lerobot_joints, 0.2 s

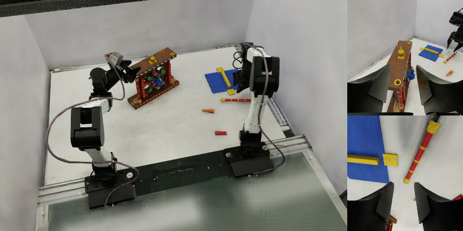R joints -16 101 73 -54 4 71, 335 -380 89, 13 -12 -98, -99 -5 -12, 39. L joints -10 78 41 52 42 -8, 371 121 304, 59 -78 18, -79 -61 -3, 50. Camera -595 162 1148, 61 -14 -78, -22 -98 0
{"right_j1.pos": -15.7, "right_j2.pos": 100.7, "right_j3.pos": 73.5, "right_j4.pos": -53.9, "right_j5.pos": 4.2, "right_j6.pos": 71.1, "right_grip.pos": 46, "left_j1.pos": -10.2, "left_j2.pos": 78.5, "left_j3.pos": 41.1, "left_j4.pos": 51.9, "left_j5.pos": 42.4, "left_j6.pos": -8.3, "left_grip.pos": 59}

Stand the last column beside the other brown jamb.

{"right_j1.pos": -22.7, "right_j2.pos": 105.8, "right_j3.pos": 72.3, "right_j4.pos": -56.4, "right_j5.pos": -0.2, "right_j6.pos": 80.3, "right_grip.pos": 46, "left_j1.pos": -10.4, "left_j2.pos": 79.3, "left_j3.pos": 41.2, "left_j4.pos": 51.9, "left_j5.pos": 40.5, "left_j6.pos": -8.8, "left_grip.pos": 59}
